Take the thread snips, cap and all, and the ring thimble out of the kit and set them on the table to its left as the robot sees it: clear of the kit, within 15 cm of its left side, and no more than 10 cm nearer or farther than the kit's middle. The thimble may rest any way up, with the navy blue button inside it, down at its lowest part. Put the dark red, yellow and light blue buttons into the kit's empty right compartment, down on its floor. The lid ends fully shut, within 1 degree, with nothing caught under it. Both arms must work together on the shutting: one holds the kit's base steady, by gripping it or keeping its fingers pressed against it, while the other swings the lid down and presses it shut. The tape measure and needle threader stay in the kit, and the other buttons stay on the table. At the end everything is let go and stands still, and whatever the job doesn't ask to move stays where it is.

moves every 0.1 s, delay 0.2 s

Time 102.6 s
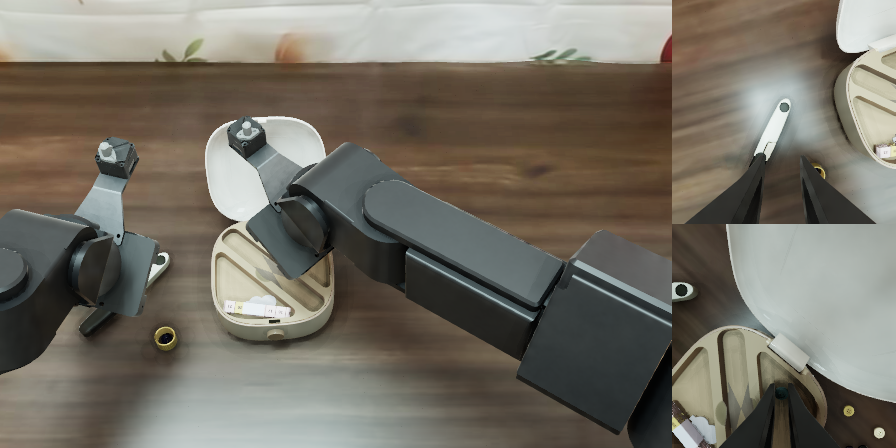C558 R486682359471591529571500570012e566625304 L451675347511590541597500474027e386607291

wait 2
R499498502
R499495503
R499490504
R499486505
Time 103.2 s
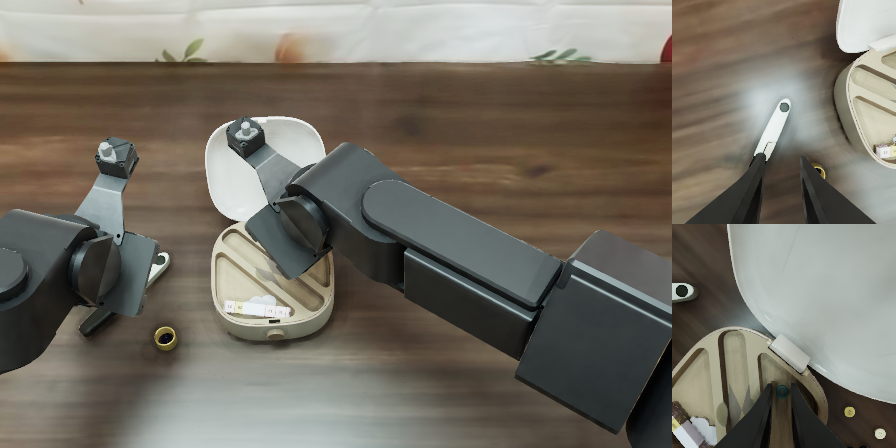C558 R486682359471591529571500570014e565625304 L451675347511590541597500474027e386607291

R501474506
R503462508
R509460508501493501511
R517462510501487500511
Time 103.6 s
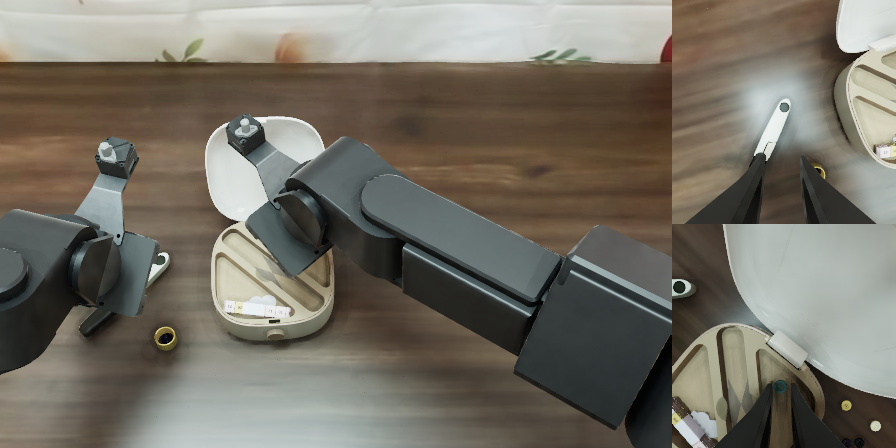C558 R486680359473592527571500570014e566623305 L451675347511590541597500474027e386607291

R527476514501486497507
R526486514501486497500
R523493513500486496500
R525497512499486495500
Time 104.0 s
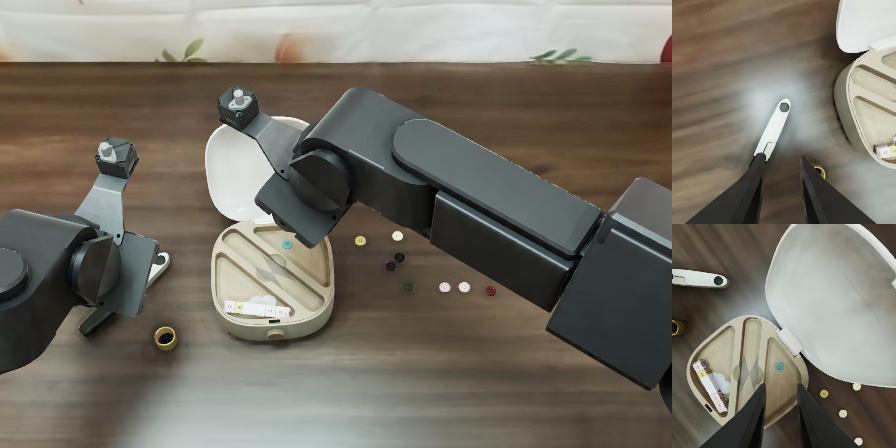C558 R488669359468592521554500584024e570616308 L451675347511590541597500474027e386607291

R526496514499487496500e505485504
R526495514500487496500e504485504
R524496514500487496500
R522492515501486496500
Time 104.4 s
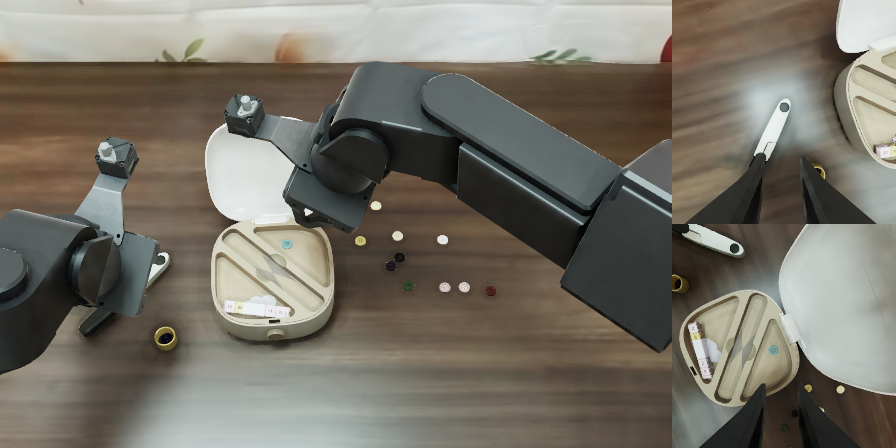C558 R493670360469594510530500595024e570610310 L451675347511590541597500474027e386607291

R522493515501487496500
R517496511500486496500
R513507510500486496500
R512515511500487496500
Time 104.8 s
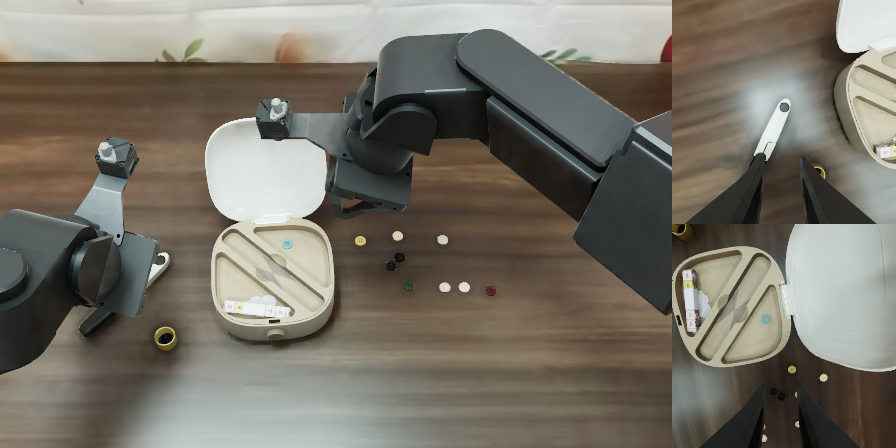C558 R501670362471596502507500600024e568605312 L451675347511590541597500474027e386607291

R510522508500494497500
R507520508
R503516504
R501517500
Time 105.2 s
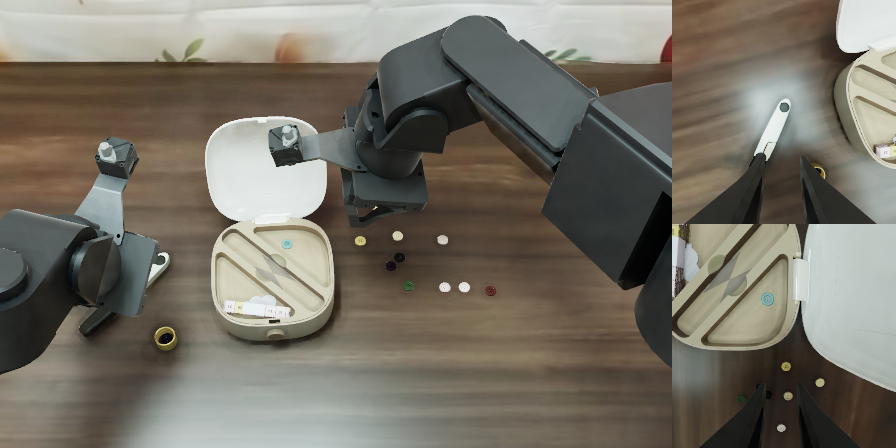C558 R504677364475597498491499600024e561603314 L451675347511590541597500474027e386607291

R500514499
R501511500
R501508501
R501508500
